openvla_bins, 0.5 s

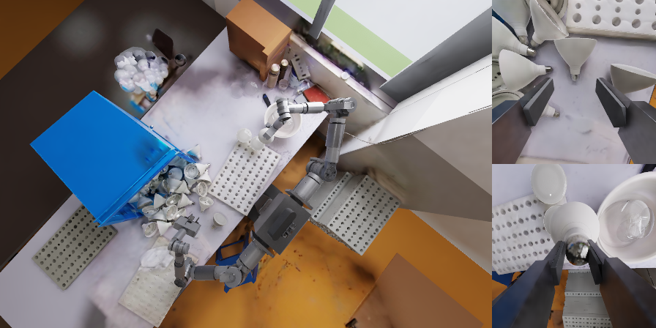R 158 -208 1224, -13 9 99, 67 -73 15, 22. L -359 372 1291, 15 -23 96, 91 42 -4, 46. Camera 1511, 0 -11 -99

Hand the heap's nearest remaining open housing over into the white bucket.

183 74 175 195 194 119 0 126 132 164 123 125 126 139
